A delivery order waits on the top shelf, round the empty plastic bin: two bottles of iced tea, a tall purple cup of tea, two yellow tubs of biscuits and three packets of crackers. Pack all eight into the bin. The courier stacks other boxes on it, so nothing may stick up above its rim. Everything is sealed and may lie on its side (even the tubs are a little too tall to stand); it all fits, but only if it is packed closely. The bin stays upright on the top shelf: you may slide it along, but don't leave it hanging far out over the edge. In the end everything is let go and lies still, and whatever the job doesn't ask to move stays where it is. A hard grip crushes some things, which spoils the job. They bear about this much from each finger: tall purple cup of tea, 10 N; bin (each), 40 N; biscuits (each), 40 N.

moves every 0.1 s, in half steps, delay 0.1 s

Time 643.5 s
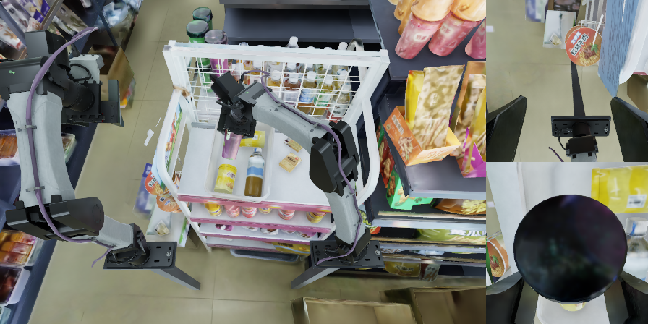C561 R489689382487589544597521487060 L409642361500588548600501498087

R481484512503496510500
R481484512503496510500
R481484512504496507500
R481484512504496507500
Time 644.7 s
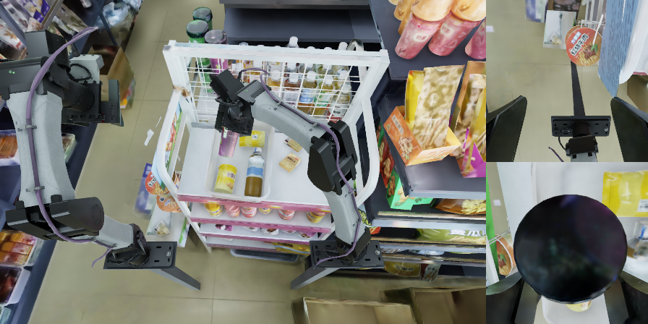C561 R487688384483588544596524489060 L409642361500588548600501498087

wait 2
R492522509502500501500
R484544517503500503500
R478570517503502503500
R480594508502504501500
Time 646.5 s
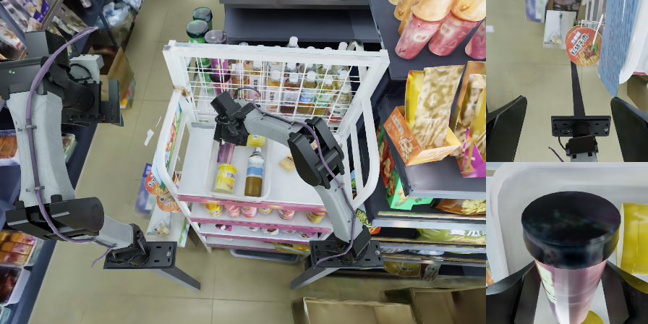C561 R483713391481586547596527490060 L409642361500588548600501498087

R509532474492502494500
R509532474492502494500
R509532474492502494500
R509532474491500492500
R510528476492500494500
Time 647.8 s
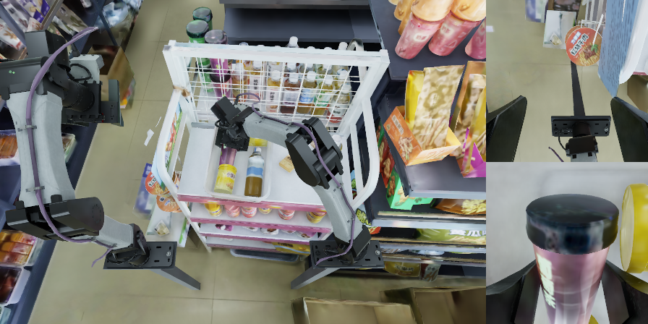C561 R484717387484589543597523488060 L409642361500588548600501498087

R499496502
R499496502
R499496502
R499496502
R499496502
R499496502
R499496502
R499496502
R499496502
R499496502
R502496499500500500514
R505494496498500499509
R505452490497500497505
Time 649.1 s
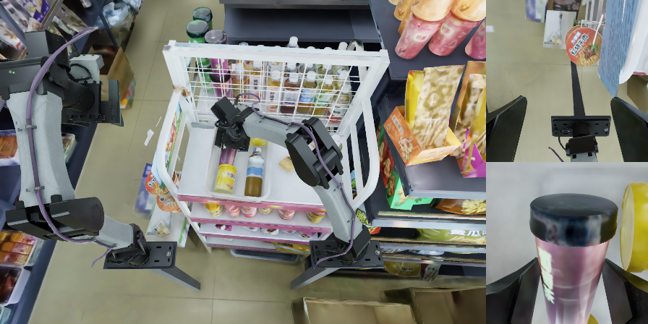C561 R484717387484589543597523488067 L409642361500588548600501498087

R506408484
R502380487499502498500
R499368490502504501500
R514368498510512499500
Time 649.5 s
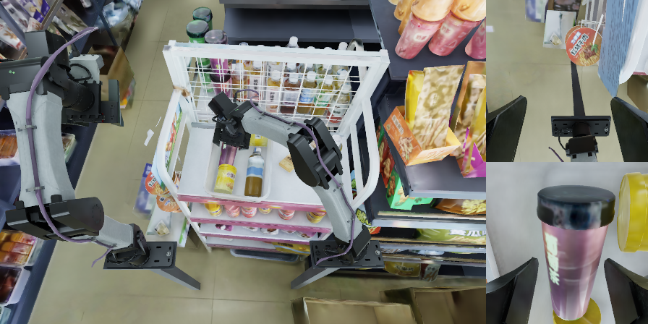C561 R484711386486590541597520488070 L409642361500588548600501498087

R529374506516520499500
R574392496524536489500
R609408488530550481500
R648414466531556472500
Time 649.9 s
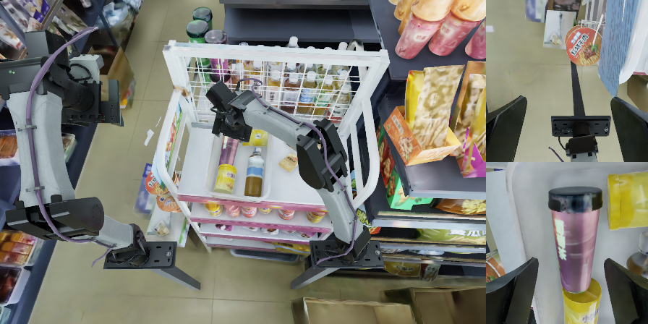C561 R488698386493588547596519479070 L409642361500588548600501498087

R668416454530558468500
R679416450529558466510
R684414453529556466510
R682418451529552464507
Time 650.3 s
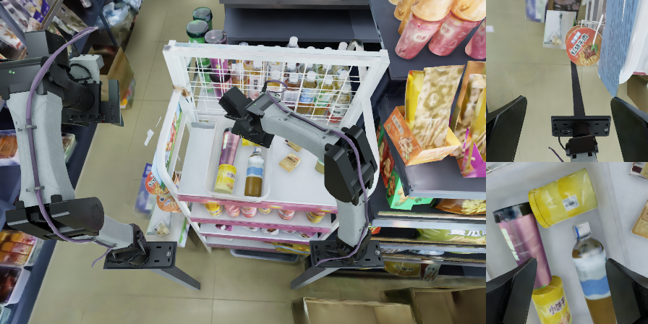C561 R507690380515582555591511459073 L409642361500588548600501498087

R680420452527548465500
R678422453527544465500
R680424454526542463500
R679426456524540463500
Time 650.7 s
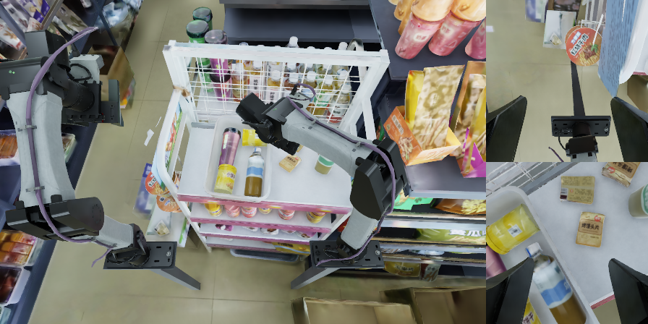C561 R531679371540570559580504440079 L409642361500588548600501498087

R673428458524538463500
R652440465521534466500
R635450470518528470500
R604466477513522475500
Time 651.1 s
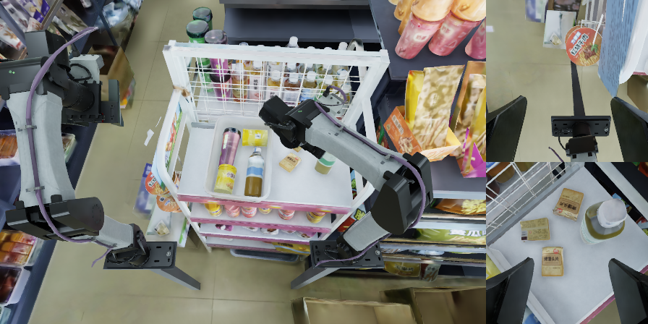C561 R552671367559558557568502427079 L409642361500588548600501498087

R584478481509518481500
R557484487504510486500
R539490490502506491500
R529488491502504493500
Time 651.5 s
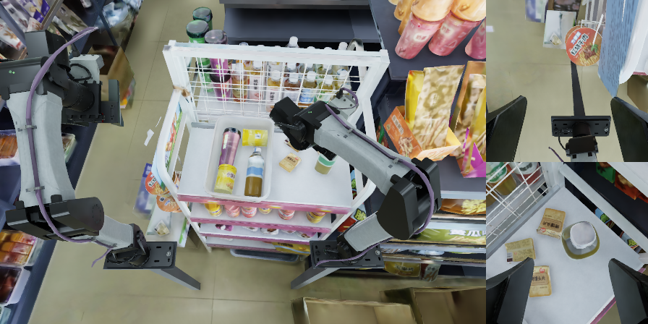C561 R561670366565553554563501423079 L409642361500588548600501498087

R527486492504504493500
R525486492504504493500
R527486492502504493500
R527486492504504493500
R527486492504502493500
R523486493503502495500
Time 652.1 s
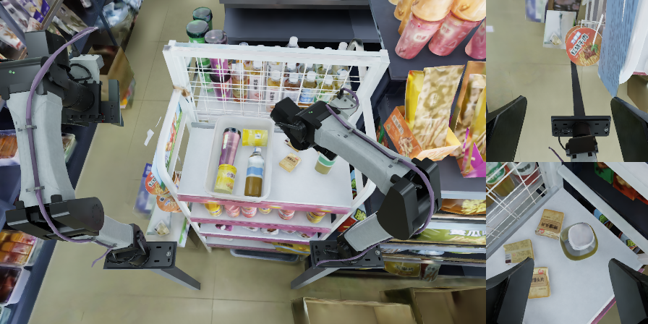C561 R562670366566552554563501422079 L409642361500588548600501498087

R515486495
R508492498
R504496499
hold
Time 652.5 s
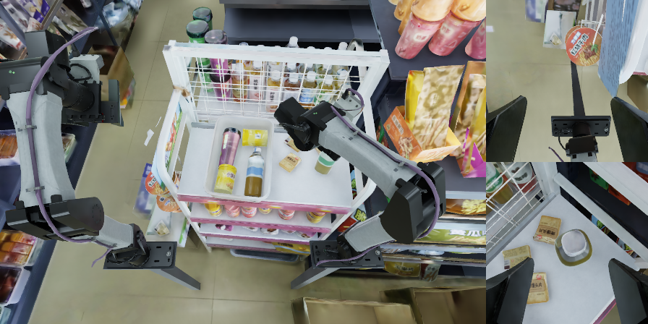C561 R564668365567550554562502421079 L409642361500588548600501498087

hold
hold
hold
R494518516505498503500
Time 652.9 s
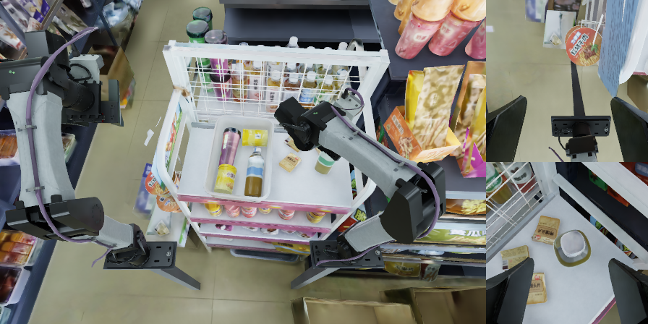C561 R564668365568550554562501422079 L409642361500588548600501498087

R489534533511496509500
R491562538514496511500
R492578542514496512500
R495590539510496512500
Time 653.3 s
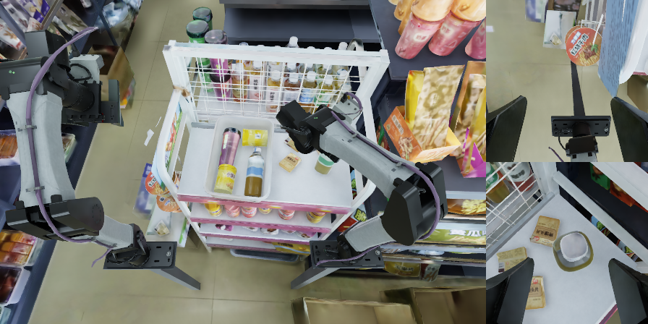C561 R565673366568550554562501422079 L409642361500588548600501498087

R495596539509496510500
R493588533507496510500
R492584530505496509500
R490568524500498508500
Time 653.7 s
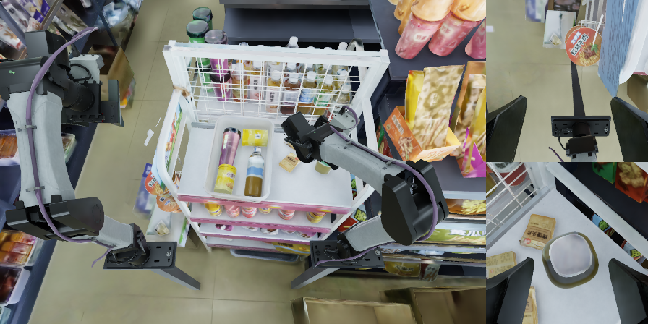C561 R569687368568549554562500422079 L409642361500588548600501498087

R492560515498498507500
R492538507497500505500
R496524499499500502500
R494520502
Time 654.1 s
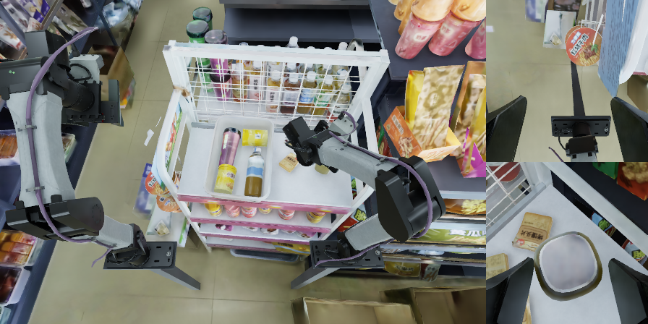C561 R571693368569549554562499422079 L409642361500588548600501498087

R495520504
R493518504
R493518504
R493518504
R492518507
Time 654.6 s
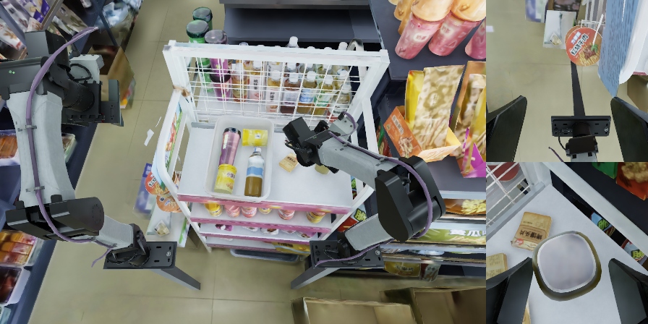C561 R571693368569549554562498422079 L409642361500588548600501498087

R493516504501500504460
R493512504499500504460
R494510502499500504460
R496510499499500502460
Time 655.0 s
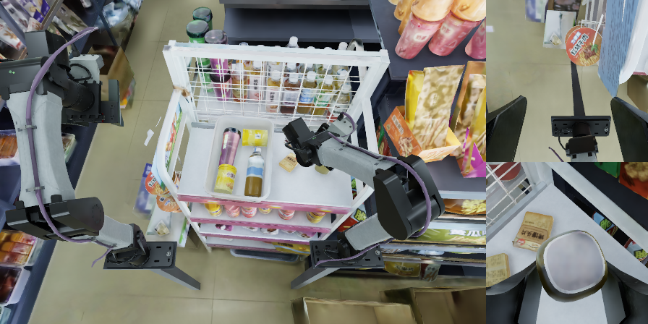C561 R570694369569549554562500422056 L409642361500588548600501498087

R498510499497500503460
R498510499497500503460
R502462499502500499490
R506414500505502496490
R479398500495488506490
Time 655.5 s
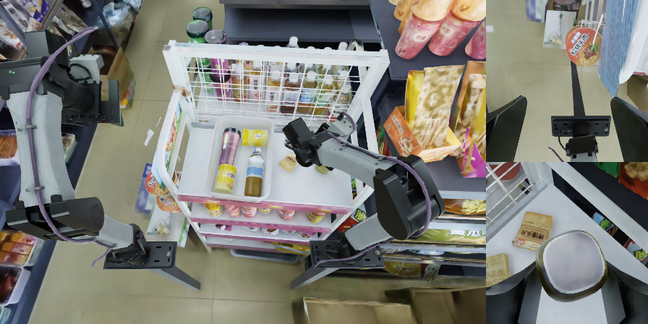C561 R570694368568549554562499422056 L409642361500588548600501498087

R454384499490476516490
R425374500487464527490
R407368495483456532490
R388372488477452536490
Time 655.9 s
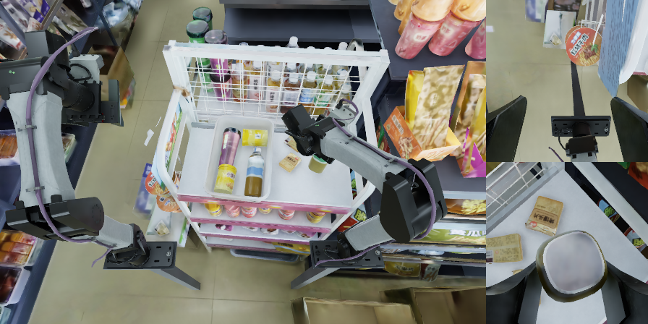C561 R563685369557562554570498428056 L409642361500588548600501498087

R382380481474452537490
R375396473471452536490
R369416468466452533490
R362442464463450530490
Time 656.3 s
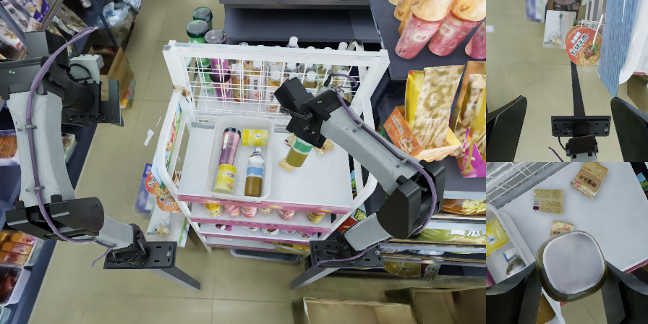C561 R546671369534576555582505442056 L409642361500588548600501498087

R357452464461450531490
R358474466462450526490
R360490467461452524490
R367512469462454518490
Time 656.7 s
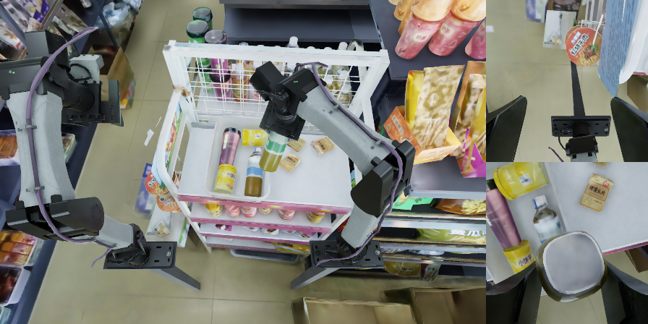C561 R524668367513590542591506460056 L409642361500588548600501498087

R374524471462456513490
R391530477467460508490
R406530478471464507490
R428518482479472506490
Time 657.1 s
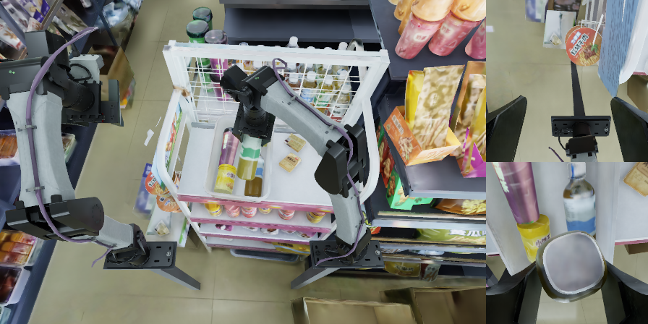C561 R502680367503597523598502478056 L409642361500588548600501498087

R447504483485478507490
R468486483492486507490
R482474482496490507490
R489466478498490507490
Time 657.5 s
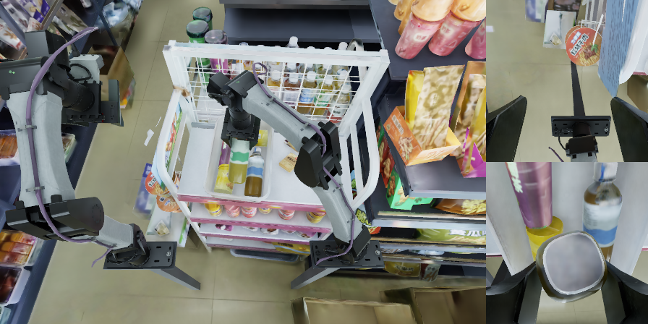C561 R495688369503599517599500484056 L409642361500588548600501498087

R491462478498490509490
R491462478498492509490
R489462478498492509490
R489462478498492509490
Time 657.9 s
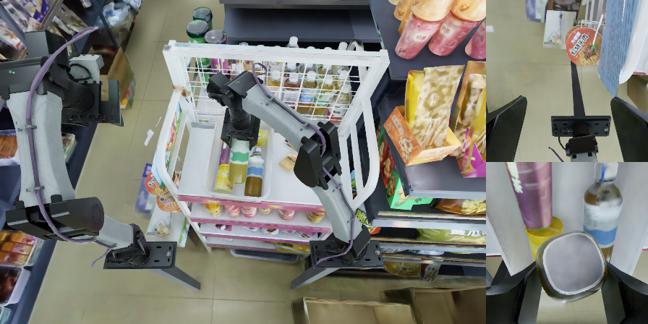C561 R495688369503599517599500485056 L409642361500588548600501498087

R489462478498492509490
R492462480498492507490
R493464483500494506490
R497468490502496506490
